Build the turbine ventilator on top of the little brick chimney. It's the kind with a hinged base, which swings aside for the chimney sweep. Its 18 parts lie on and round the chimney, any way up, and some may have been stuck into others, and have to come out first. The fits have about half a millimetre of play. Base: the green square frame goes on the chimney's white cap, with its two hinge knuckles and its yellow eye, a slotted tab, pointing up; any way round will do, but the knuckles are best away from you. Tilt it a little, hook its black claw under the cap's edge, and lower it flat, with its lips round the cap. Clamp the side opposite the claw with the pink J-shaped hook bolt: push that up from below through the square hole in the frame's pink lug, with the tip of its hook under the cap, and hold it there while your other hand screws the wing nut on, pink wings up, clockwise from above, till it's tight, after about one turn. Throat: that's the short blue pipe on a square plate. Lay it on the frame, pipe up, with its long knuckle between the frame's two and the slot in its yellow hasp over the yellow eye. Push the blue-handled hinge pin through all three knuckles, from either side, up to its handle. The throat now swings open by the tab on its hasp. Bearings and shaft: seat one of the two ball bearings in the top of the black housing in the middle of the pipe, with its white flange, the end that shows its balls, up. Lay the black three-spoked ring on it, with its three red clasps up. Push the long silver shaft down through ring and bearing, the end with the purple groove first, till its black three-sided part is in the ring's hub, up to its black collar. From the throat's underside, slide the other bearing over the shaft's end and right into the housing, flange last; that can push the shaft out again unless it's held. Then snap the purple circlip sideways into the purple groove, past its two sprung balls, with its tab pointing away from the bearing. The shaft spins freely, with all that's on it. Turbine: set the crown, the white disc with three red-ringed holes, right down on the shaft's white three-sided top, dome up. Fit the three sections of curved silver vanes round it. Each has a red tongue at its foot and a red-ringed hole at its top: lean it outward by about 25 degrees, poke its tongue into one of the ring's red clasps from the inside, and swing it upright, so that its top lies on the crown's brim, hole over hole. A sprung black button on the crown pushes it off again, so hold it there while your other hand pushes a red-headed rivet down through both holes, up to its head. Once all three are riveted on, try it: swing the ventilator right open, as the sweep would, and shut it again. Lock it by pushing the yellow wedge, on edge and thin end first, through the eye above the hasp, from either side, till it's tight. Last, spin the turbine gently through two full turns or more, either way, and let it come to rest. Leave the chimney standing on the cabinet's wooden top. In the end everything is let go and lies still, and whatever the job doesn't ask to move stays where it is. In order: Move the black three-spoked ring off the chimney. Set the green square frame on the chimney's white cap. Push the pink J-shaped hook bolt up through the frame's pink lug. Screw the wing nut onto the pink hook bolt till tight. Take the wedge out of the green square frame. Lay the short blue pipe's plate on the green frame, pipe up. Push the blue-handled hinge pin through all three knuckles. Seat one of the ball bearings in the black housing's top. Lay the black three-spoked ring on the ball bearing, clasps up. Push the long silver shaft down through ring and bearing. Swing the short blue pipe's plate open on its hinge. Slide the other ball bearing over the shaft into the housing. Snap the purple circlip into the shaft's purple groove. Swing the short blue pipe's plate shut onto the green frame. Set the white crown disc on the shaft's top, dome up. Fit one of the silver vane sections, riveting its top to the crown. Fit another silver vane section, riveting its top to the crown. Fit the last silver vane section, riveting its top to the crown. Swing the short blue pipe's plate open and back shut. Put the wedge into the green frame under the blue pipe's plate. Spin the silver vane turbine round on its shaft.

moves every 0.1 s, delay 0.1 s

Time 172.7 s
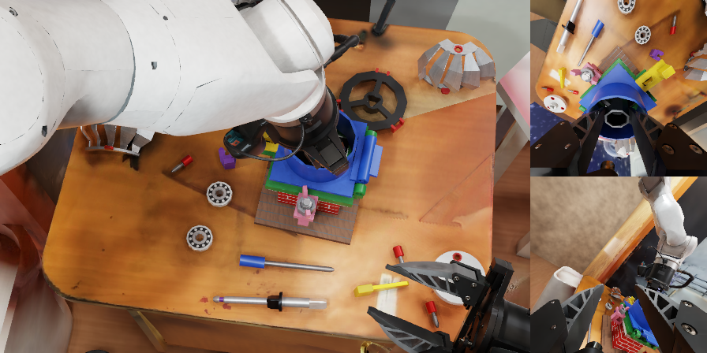C567 R529687298407492536532436570051e610616263 L517700345522597513448501585034e455587298

L500503500
L500504500
L500503500
L500503500
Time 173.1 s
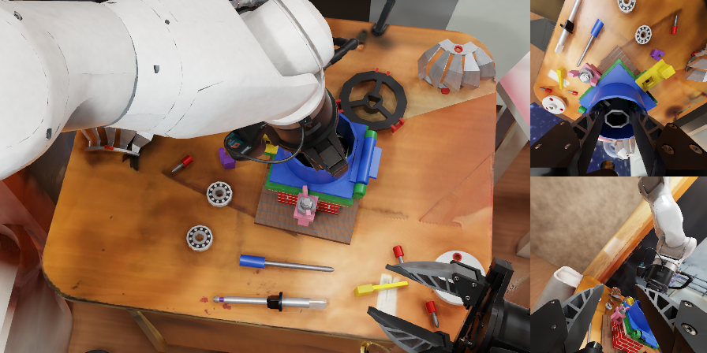C567 R529687298407492536532436570051e610616263 L517701345522597513448500585034e455588298

L500504500
L500504500
L500503500
L500502500
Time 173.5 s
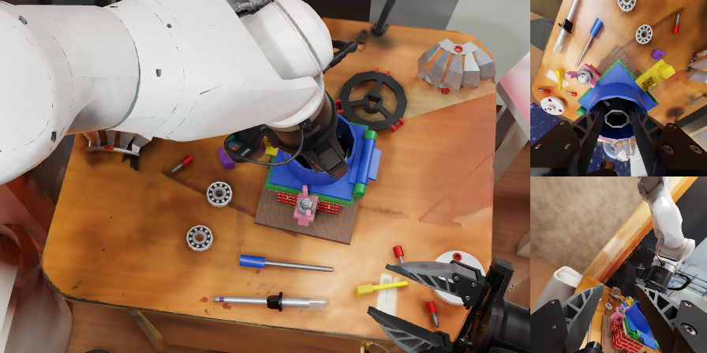C567 R529687298407492536532436570051e610616263 L517702345522597513448501585034e455589298

L500502500
L500502500
L500502500
L500502500
L500502500
L500502500
L500502500
L500502500
L500502500
L500502500
L500502500
L500502500
L500502500500500500514
L500502500500500500508
L500502500500500500505
hold
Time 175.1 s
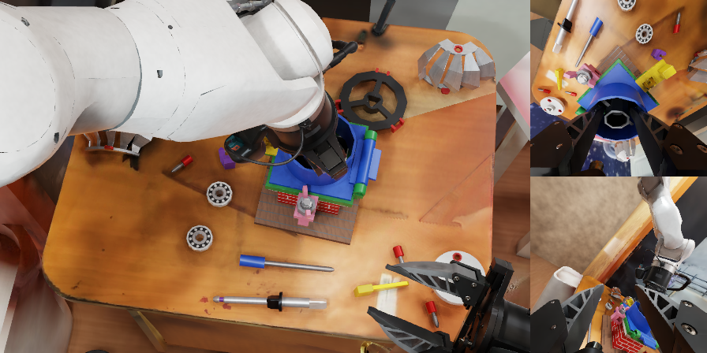C567 R529687298407492536532436570051e610616263 L517702345522597513448501585042e456589298

hold
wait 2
L498495498
L497489498
L498490500
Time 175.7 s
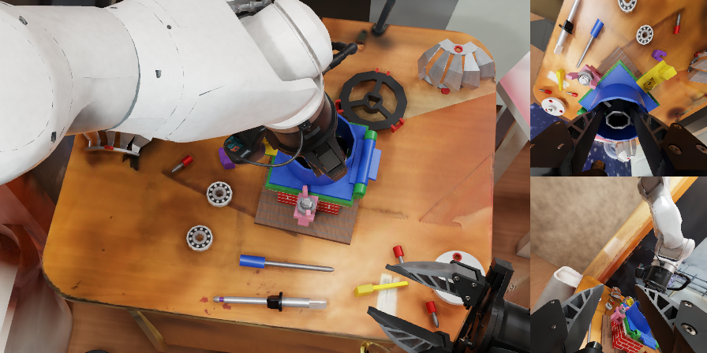C567 R529687298407492536532436570051e610616263 L516701345522597513448501585041e455588298

L498490498500501500490
L496488495500502500490
L495485497500503500495
L496486495499503500500
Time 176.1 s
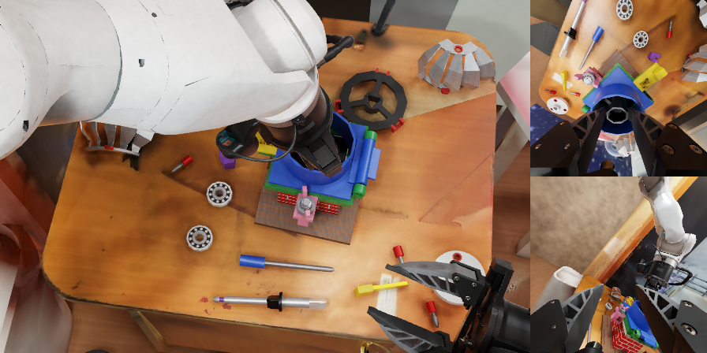C567 R529687298407492536532436570051e610616263 L515697344523597512450500587034e452584298

L496490496500502500500
L493493494500504501500
L491494491500507501500
L491494490500508500500
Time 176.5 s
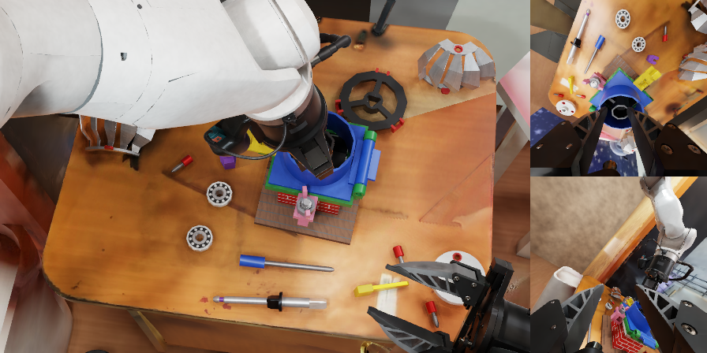C567 R529687298407492536532436570051e610616263 L512693341523597510457501590032e450580297

L491494490500508500500
L494496493500505501500
L494499493500504501500
L492502491500506500500
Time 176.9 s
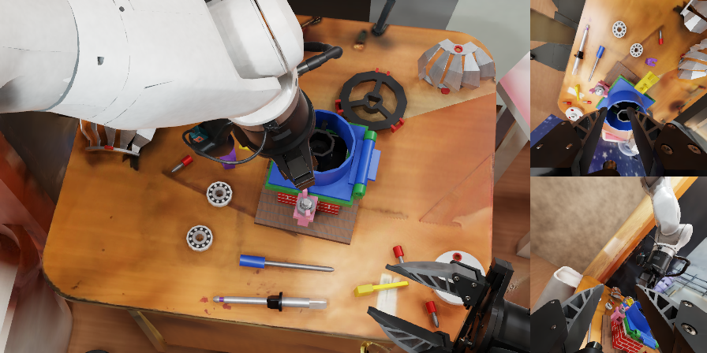C567 R529687298407492536532436570051e610616263 L510692337523597508465500594032e448577297

L490503490500506500500
L490504489500506501500e500493499
L491503489499507501500e501493499
L493502492499506501500
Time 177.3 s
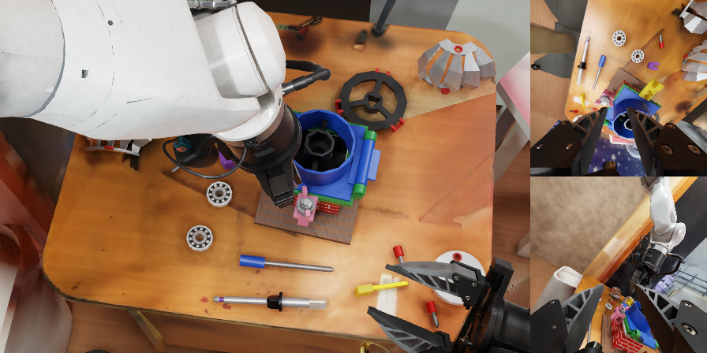C567 R529687298407492536532436570051e610616263 L506694333523597505475501597032e447575296

L494504494500504500500
L493507493500504500500
L492509491500505500500
L492510490500505500500
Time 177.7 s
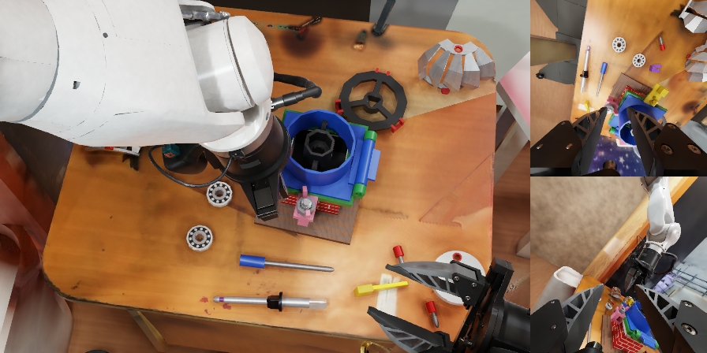C567 R529687298407492536532436570051e610616263 L504696331523597504481500598032e447575296

L492510490499505501500
L493509491499505501500
L494508492500504500500
L495510492500504500500
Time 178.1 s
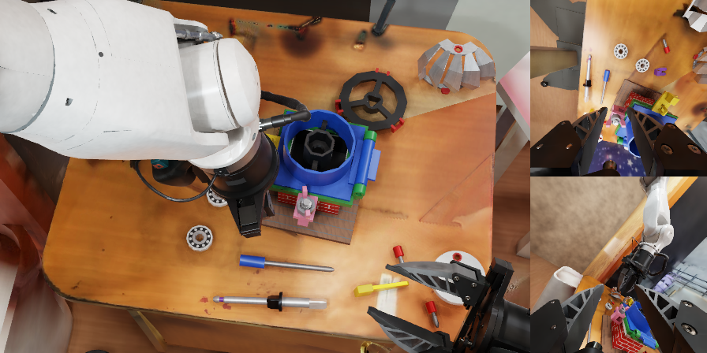C567 R529687298407492536532436570051e610616263 L501700327523597502489500599032e446576296

L494512493500504501500
L495512494500504501500
L495512495500504500500
L495512494500504500500
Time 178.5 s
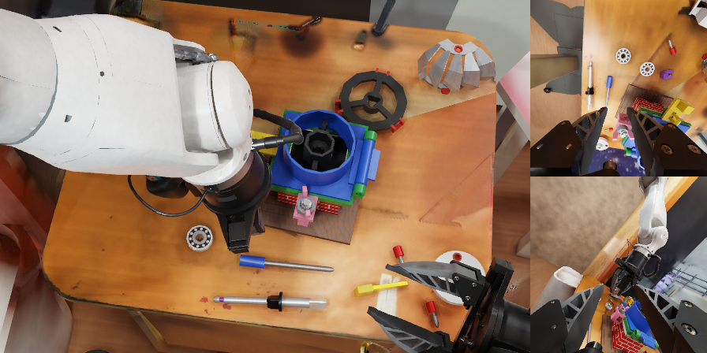C567 R529687298407492536532436570051e610616263 L499705324522598501495500600032e446578297

L495513494499504500500
L496512494500504500500
L496509496e506503501
L497509496500502501500e507503501
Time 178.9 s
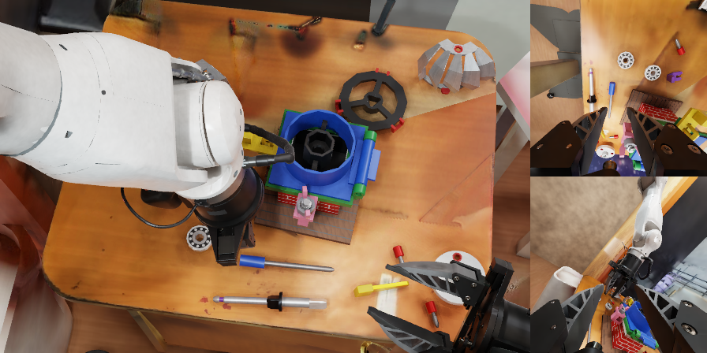C567 R529687298407492536532436570051e610616263 L497710322522598499500501600032e447581297

L497509498500503501500
L497509498
L498508498500502500500
L499507498
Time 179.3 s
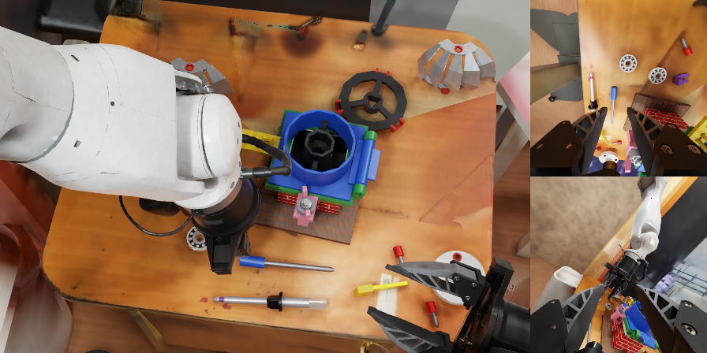C567 R529687298407492536532436570051e610616263 L496713321521598499504501600032e449583298

L499506499500501500500
L498506499
L498505499500502500500
L499505499
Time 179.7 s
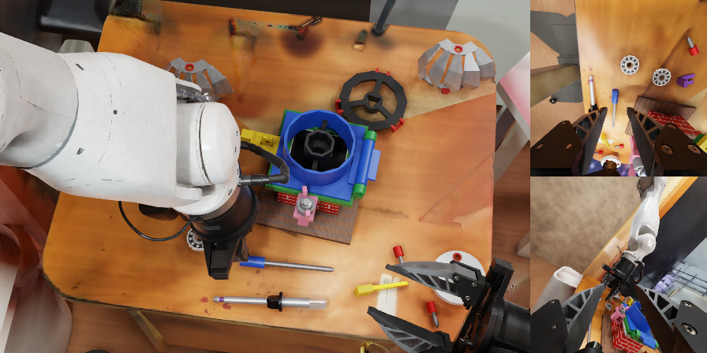C567 R529687298407492536532436570051e610616263 L495716320521598498506501600032e449585298

L499504499
L499504499
L499504500500501500500
L499504500
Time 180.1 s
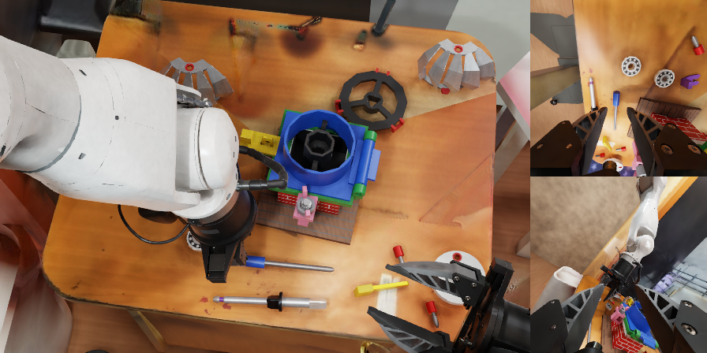C567 R529687298407492536532436570051e610616263 L495718319521598497508501600032e449586298

L499503499
L499503499500501500500
L499504500
L499504499
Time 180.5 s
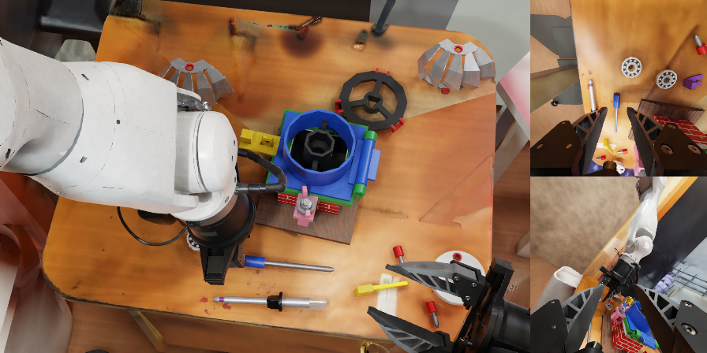C567 R529687298407492536532436570051e610616263 L494719319521598497509501600032e450588298

L499504499500501500500
L499504500
L499503499500501501500
L499502499
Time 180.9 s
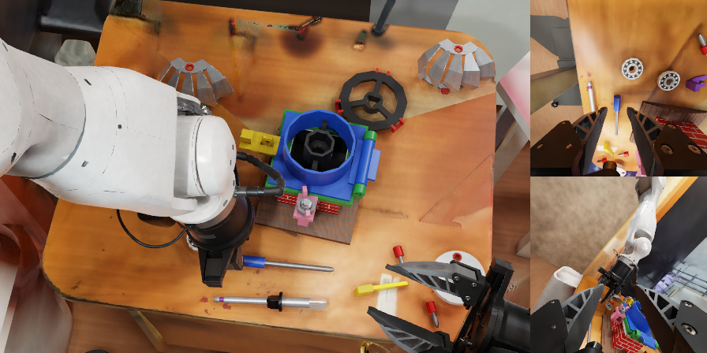C567 R529687298407492536532436570051e610616263 L494721319521598497510501599032e450589298

hold
hold
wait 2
L501504500
L502507500
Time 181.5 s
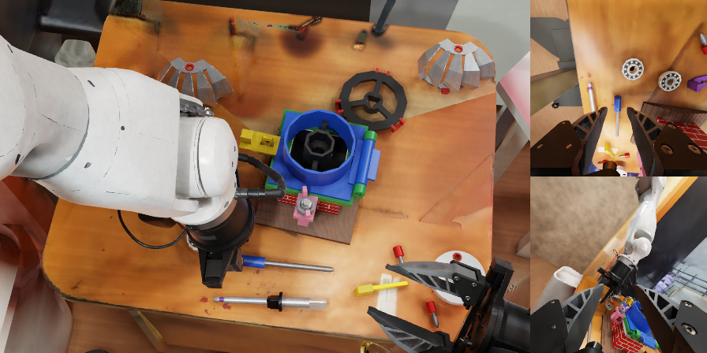C567 R529687298407492536532436570051e610616263 L494722319521598497510501599032e451590298

L502508499
L501507500
L502507501
L502506501
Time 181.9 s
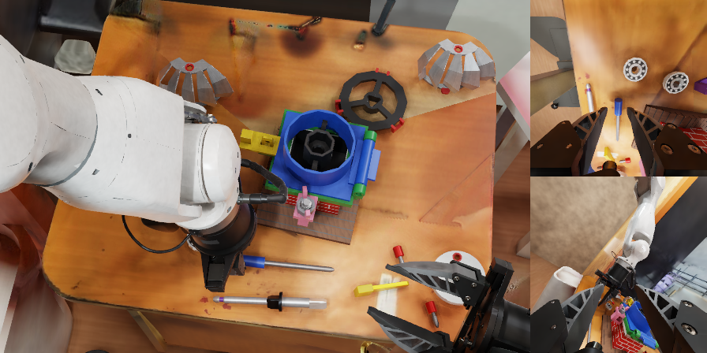C567 R529687298407492536532436570051e610616263 L494724318520598497510501599032e451592298

L502505500
L502505500
L502504501
L501504501
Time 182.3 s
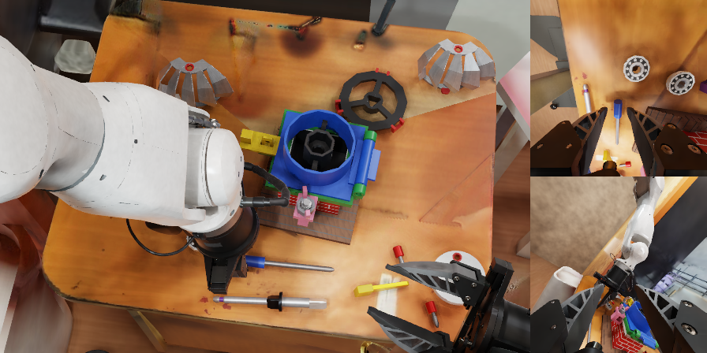C567 R529687298407492536532436570051e610616263 L495727318520598497510501599032e452594298

L501504500
L501502499
L501502500
L501503501
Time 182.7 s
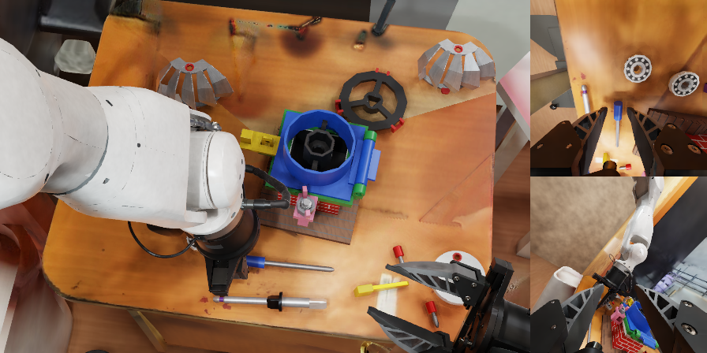C567 R529687298407492536532436570051e610616263 L495728318520598497510501599032e453596298

L502504501
L502503501
L501503500
L501503500
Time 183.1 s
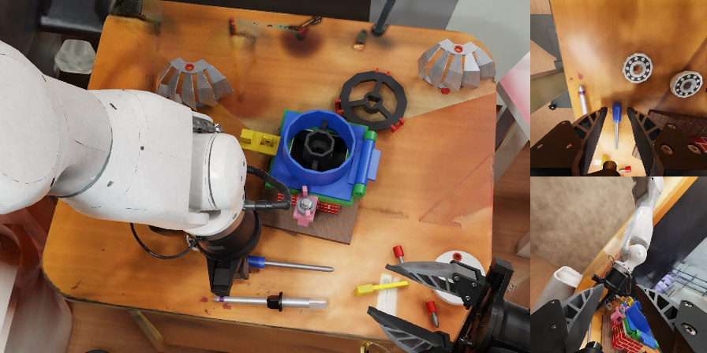C567 R529687298407492536532436570051e610616263 L496729318520598497510501599032e453597298

L501502500
L502502500
L502503500
L501502499
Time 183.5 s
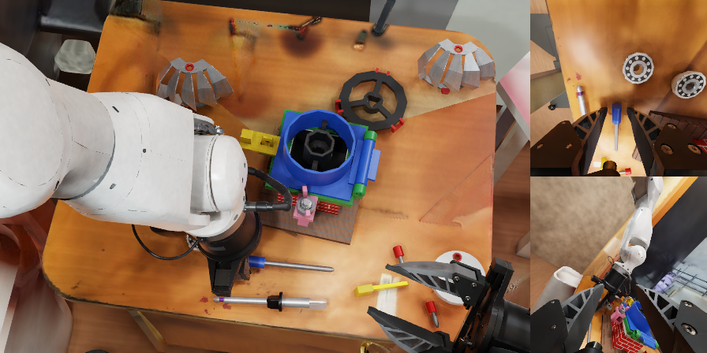C567 R529687298407492536532436570051e610616263 L496730318520598497510501599032e453598297

hold
L500500500500500499468
L500500500500500499468
L500500500500500500482
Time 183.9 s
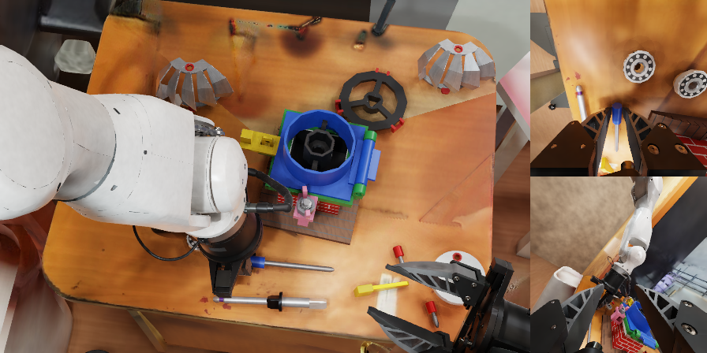C567 R529687298407492536532436570051e610616263 L496731318521598497510501599014e453598297

L500500500500500500487
L500500500500500500487
L500500500500500500487
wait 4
R504498496 L500496500500499500490
R508496492 L501493500
R510495491 L502490501501498500490
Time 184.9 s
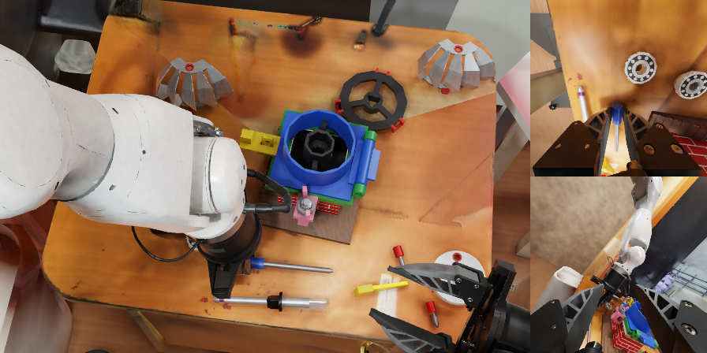C567 R530686296407492535532436570051e611616261 L496730318521598496510502599014e453597298

R510494491 L503489501501497499490
R510494491 L502490500
R510495491 L502490500500498500490
R506496494 L503493501
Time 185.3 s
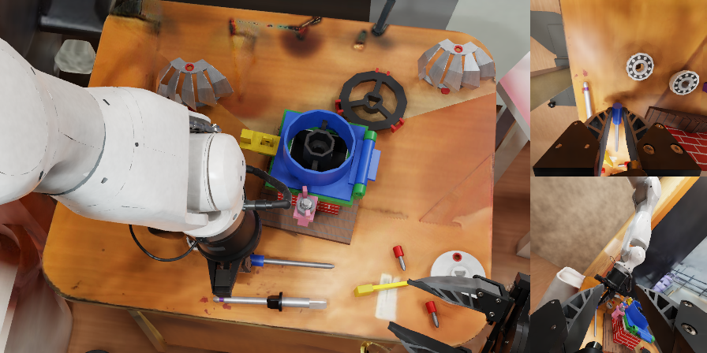C567 R534684293407492536532436570051e614613259 L496727318521598497507501600014e452594298

R506496494 L504494501500497499490
R508495492 L504494500500495499490
R511495491 L504493499501494499490
R510495491 L504494499501494500490
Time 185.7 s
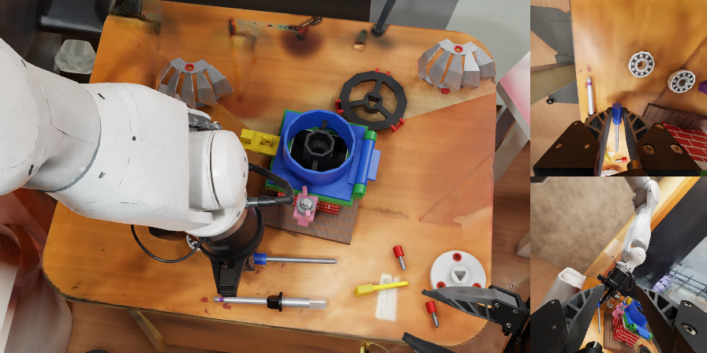C567 R538683289407492535532436570051e616611255 L497724317521598499501501600014e451592298

R510495491 L504494498500495500490
R510494490 L505493499500495499490
R506496494 L503495500500497499490
R506496495 L504495500501496499490
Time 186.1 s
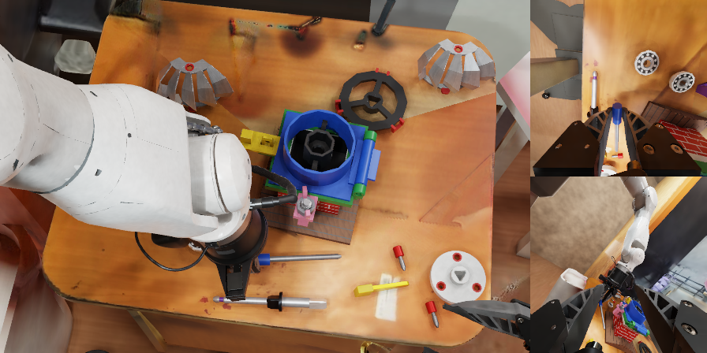C567 R541681286407493536532436570051e618609252 L498723316521598500495501600014e449591298

R508495492 L505494499501494500490
R510495491 L506494497500494500490
R510495491 L507494498500494499490
R510495491 L506494498501494499490
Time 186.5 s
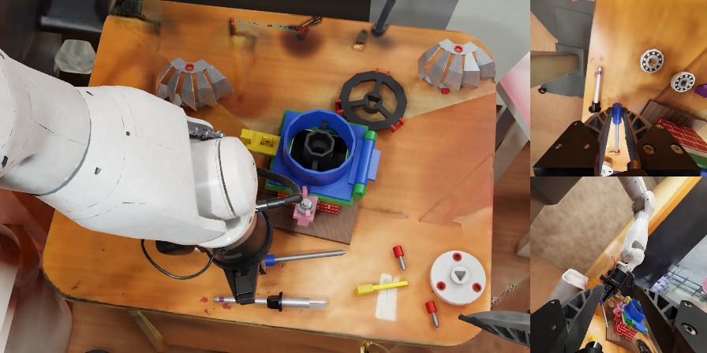C567 R544679283407492535532436570051e620607250 L499721315521598502487501599014e448590298

R510495490 L505494498501494499490
R506496494 L504495498500496500490
R502498498 L506493498500494500490e501494500
L509490496501490499490
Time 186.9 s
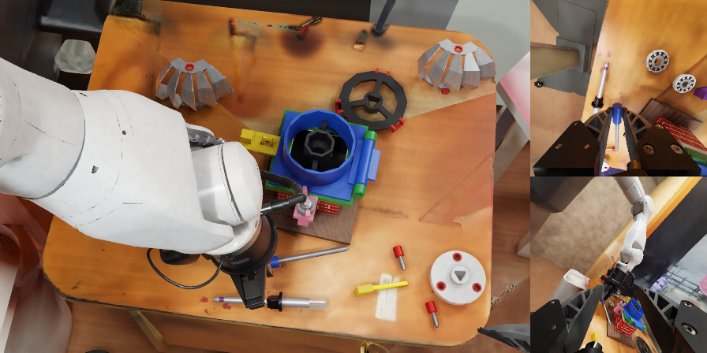C567 R547678280407492536532436570051e621605247 L501719314521598505477500597014e447589298

L511489494501489499490
L508491494500492499490
L509490495500493499490
L508489495500490500490
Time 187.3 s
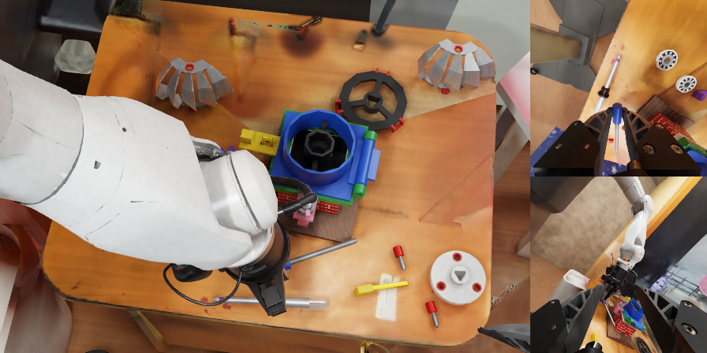C567 R547678280407492536532436570051e621605247 L504716312521598508466500594014e446588298

L510489494501490500490
L509490495501492499490
L509490494500492499490
L509489495500490499490
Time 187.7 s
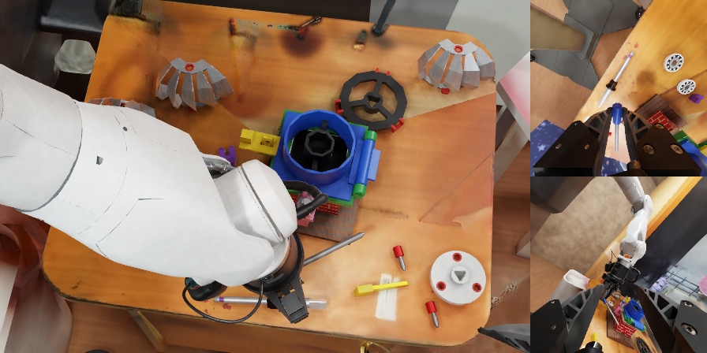C567 R547678280407492536532436570051e621605247 L507713310519597511453499588014e445587297

L511489494501490499490
L509490495501491500490e504496500
L510491494500491499490e505496501
L511490495501490499490
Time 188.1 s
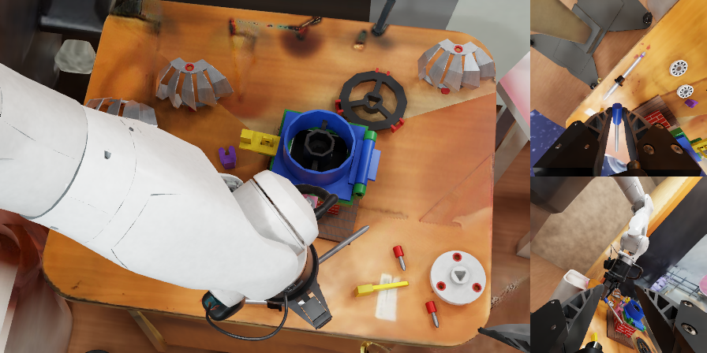C567 R547678280407492536532436570051e621605247 L510709307518597514441499580014e445587297

L510490494501489500490
L509492494500493499490
L509494494500493499490
L508494496500490500490
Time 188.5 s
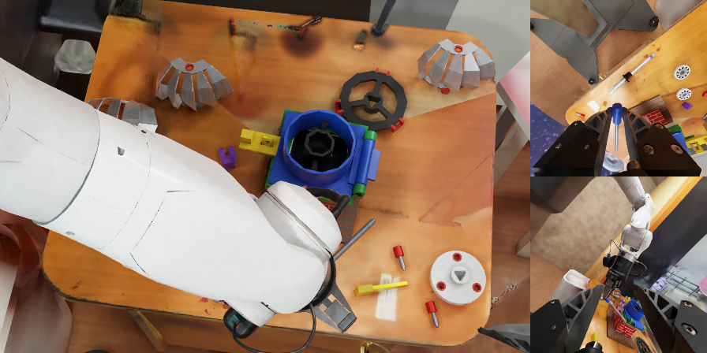C567 R547678280407492536532436570051e621605247 L513706305515597518429498570014e447587298

L509494494500491499490
L508495495500492499490
L505497496500496500490
L506497497500494500490
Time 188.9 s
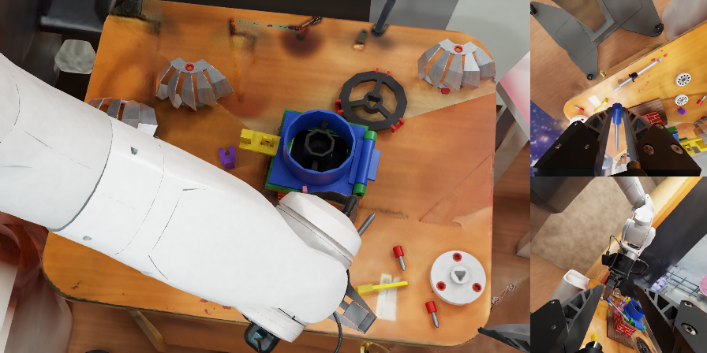C567 R547678280407492536532436570051e621605247 L516704304514597520422498562014e448588298

L506498497500491500490
L507498496501491499490
Re501501495 L506498497501492499490
Re501501495 L505498497500495500490
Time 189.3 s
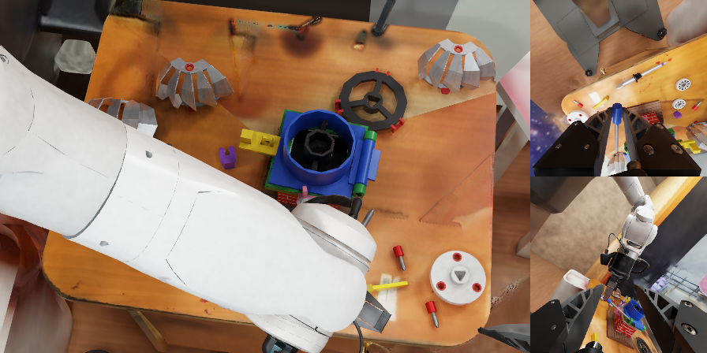C567 R547677280407492536532436570051e621605247 L518704303512597522415498553014e449590298

L504499498500494500490
L504501500500492500490
L504502499500492499490
L505501499500493499490
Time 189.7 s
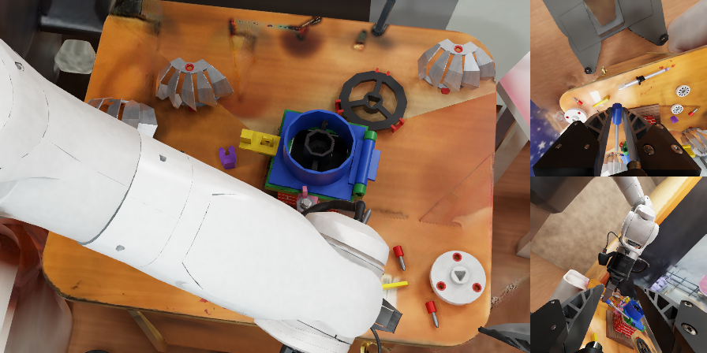C567 R547677280407492536532436570051e621605245 L519704302509597523410498544014e451592298

L503501499500494500490e507501500
L503501500500494500490e507501500
L501502502501495500490
L501503502501495500490
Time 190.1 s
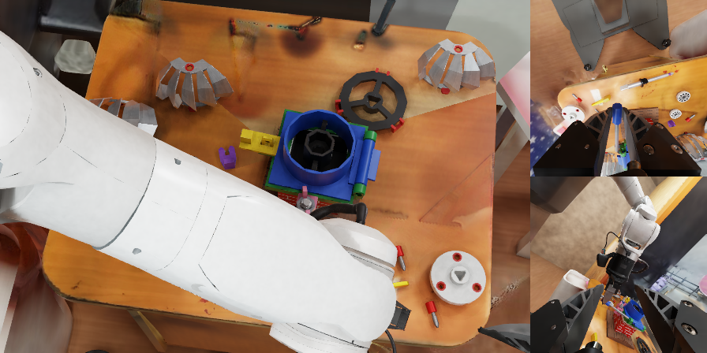C567 R547677280407492536532436570051e621605245 L520705302508597524406498535014e453594298

L502503500500495500490
L503502500500494500490
L503502500500494500490
L502503500500495500490
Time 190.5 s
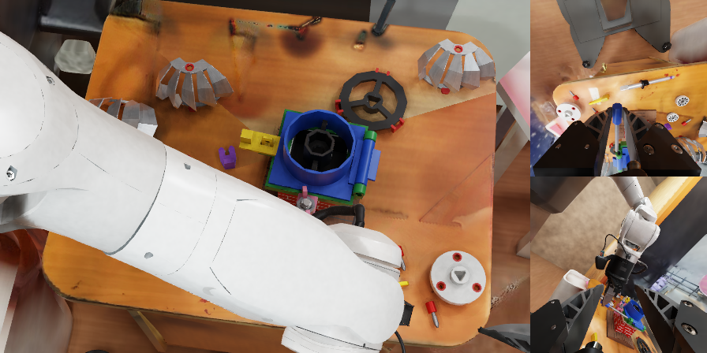C567 R547677280407492536532436570051e621605245 L521706302505597525404498528014e454596298

L501502501500496500490
hold
hold
hold
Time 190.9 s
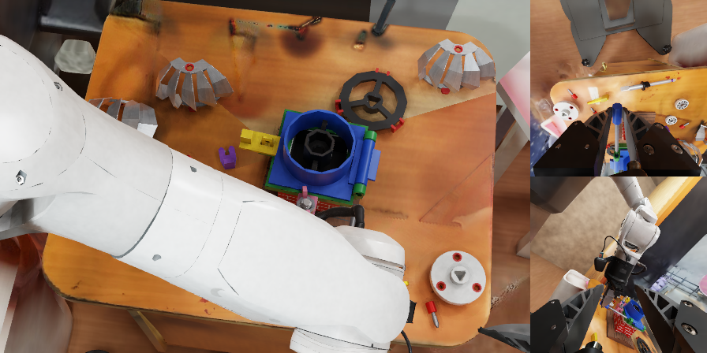C567 R547677280407492536532436570051e621605245 L521707302505597525403498524014e455597298

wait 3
L501500502
L501500504
L501500504
L501500503501500499490
L501500503
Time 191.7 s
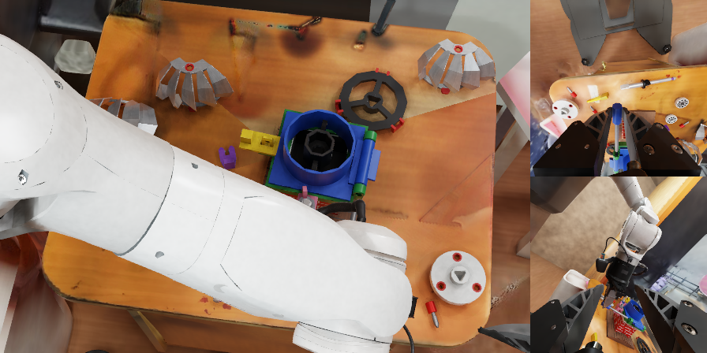C567 R547677280407492536532436570051e621605245 L521707304505596526403498524014e455597298

L500501503
L500501504
L500501504
L500500504
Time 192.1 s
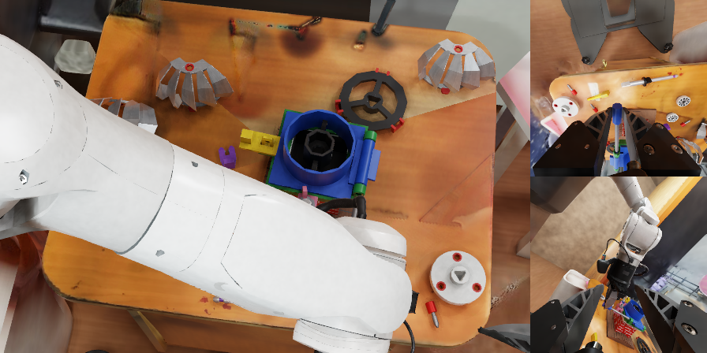C567 R547677280407492536532436570051e621605245 L521707305505596526403499524014e455597298

L501500503
L501500504
L501500504
L501500504
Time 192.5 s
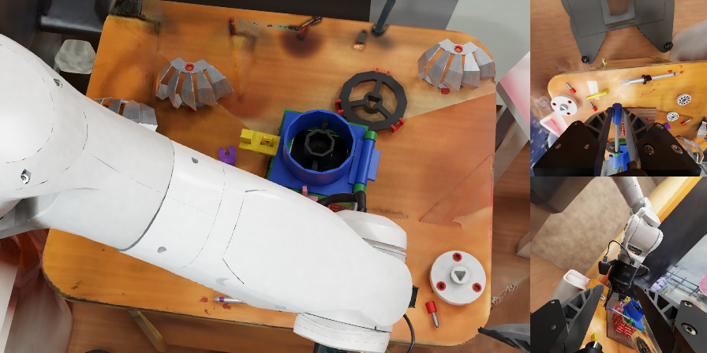C567 R547677280407492536532436570051e621605245 L522707306505596526403498524014e455597298

L501500502
hold
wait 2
L501499503501500501490
L501499505
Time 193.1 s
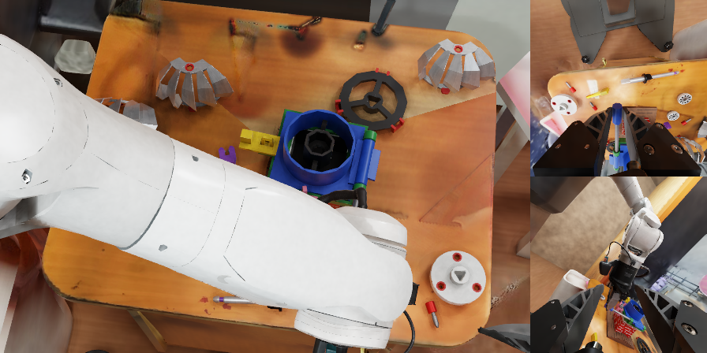C567 R547677280407492536532436570051e621605245 L522707307505596526403498524014e455597298

L501499505
L501499505500500501490
L501499505
L501499505501500502490
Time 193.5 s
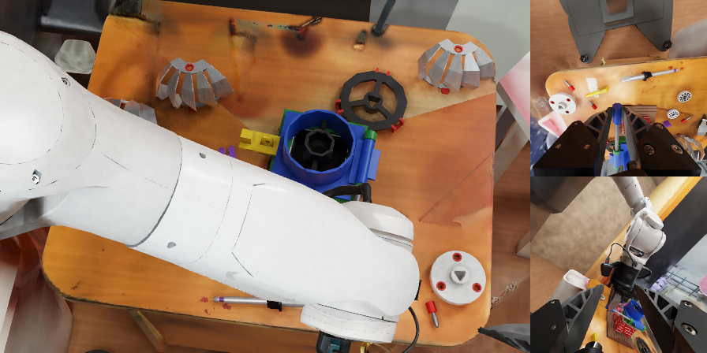C567 R547677280407492536532436570051e621605245 L522707309503596526403497524014e457597298

L501499504
L501499504
L501499505
L501499505501500501490
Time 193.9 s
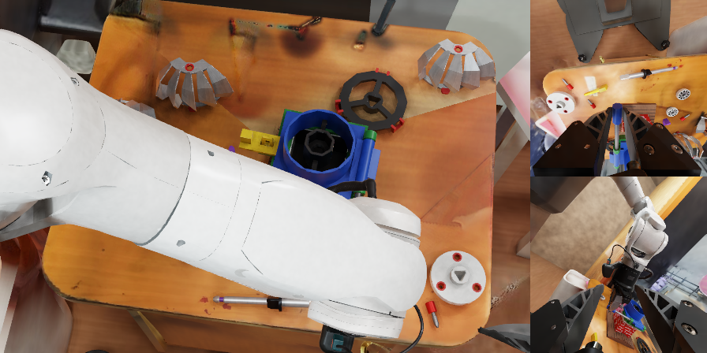C567 R547677280407492536532436570051e621605245 L523707310502596527403495524014e458597297

L501499504
L501499504
L501499505500500501490
L502499506
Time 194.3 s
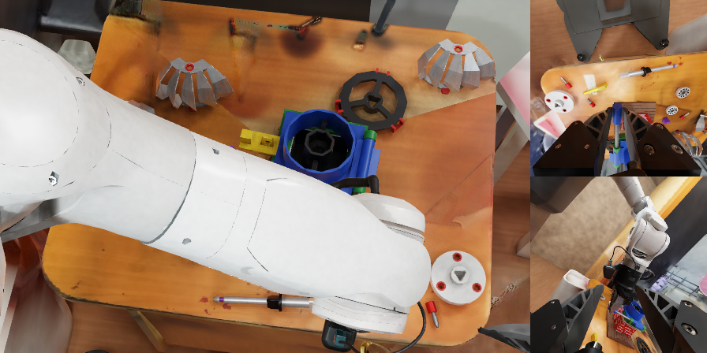C567 R547677280407492536532436570051e621605245 L523707311500596527403494524014e459597297

L501499505
L501499502
hold
hold
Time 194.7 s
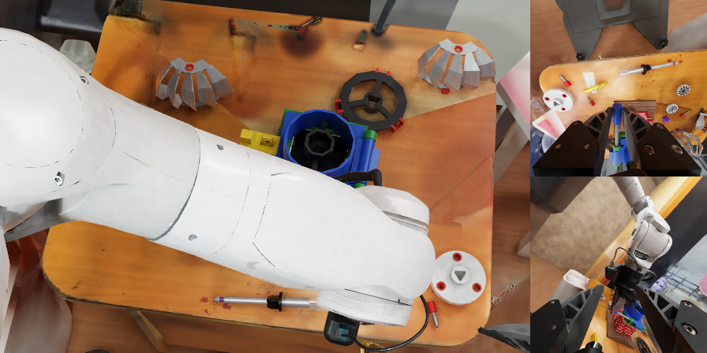C567 R547677280407492536532436570051e621605245 L523707312500596527403493524014e459597297

hold
L501499503501500501490
L501499505501500502490
L501500506
L501500505501500501490
L501499504501500502490
